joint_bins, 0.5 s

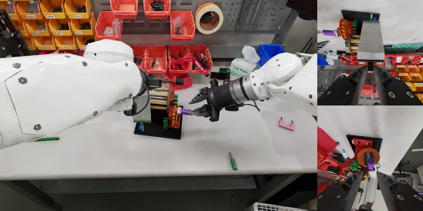R joints 49 -71 -75 -79 -75 17 -52, 530 -27 186, 18 70 -69, -98 5 -20, 34. L joints -84 -69 66 -115 0 -14 -32, 520 144 287, 73 3 -68, -4 100 0, 13. Camera 85 38 672, 67 7 -74, 10 -99 0

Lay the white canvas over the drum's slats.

128 128 128 128 128 128 128 101 130 122 118 128 126 132 129 0
